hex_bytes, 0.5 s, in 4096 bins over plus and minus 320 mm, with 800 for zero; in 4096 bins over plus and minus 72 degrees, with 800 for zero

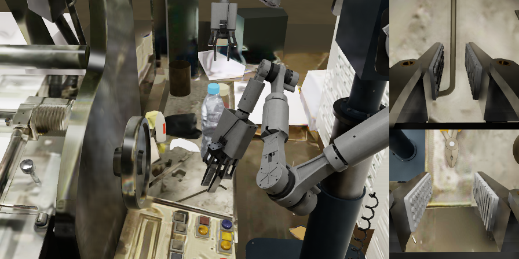R 105 588 1403, -3 90 -43, -100 -1 6, 40. L 42 679 783, -38 90 -23, -52 0 85, 21. Camera 699, 0 55 84, 100 0 0

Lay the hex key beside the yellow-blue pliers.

8008008008008008007B88008078017FD8007FCFFF
